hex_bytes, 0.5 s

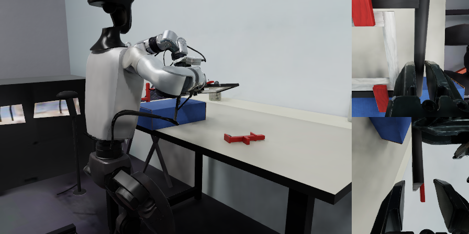R 84 136 1078, 18 27 95, -17 -94 30, 34. L 41 157 1135, 17 93 -32, -79 -7 -61, 12. Camera 317, 0 23 97, 100 0 0

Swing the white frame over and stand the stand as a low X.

81380688C81881980DFFF800800800800800800FFF
